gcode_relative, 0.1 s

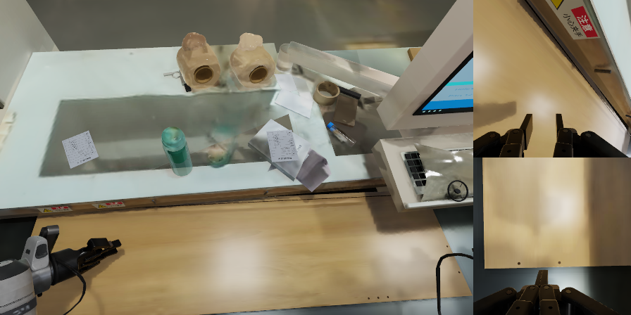R 247 -687 129, 8 14 -99, 100 -5 7, 0. L 363 382 87, 40 -62 -68, 38 -56 74, 31. Camera 174 53 893, 50 -7 -86, -10 -99 3

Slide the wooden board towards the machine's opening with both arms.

T1 G91 G1 X0.9 Y-5.7 Z-12.6 A0.6 B-0.3 C0.0 S0.0
T2 G91 G1 X0.2 Y0.1 Z-3.6
